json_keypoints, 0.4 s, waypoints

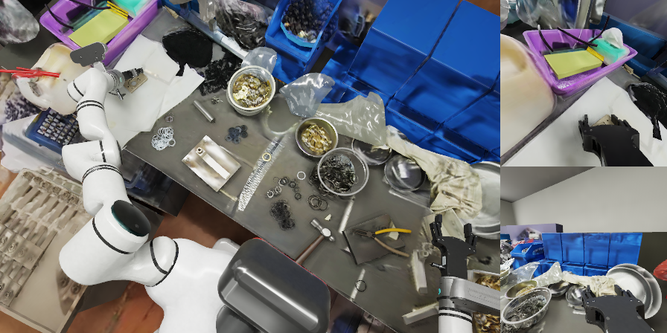R 420 -332 194, 93 24 -26, 26 -97 3, 64. L 356 709 23, 50 37 -79, 74 -65 17, 64. Camera 102 46 933, 22 15 -96, 55 -83 0
{"right": {"points": [308.1, -360.7, 225.3, 409.3, -291.1, 192.5, 430.9, -372.4, 194.6]}, "left": {"points": [297.0, 665.0, 117.8, 387.6, 681.7, 30.2, 325.3, 736.2, 16.4]}}

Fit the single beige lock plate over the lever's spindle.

{"left": {"points": [297.5, 628.2, 129.1, 377.4, 620.9, 30.4, 325.9, 686.7, 19.8]}}
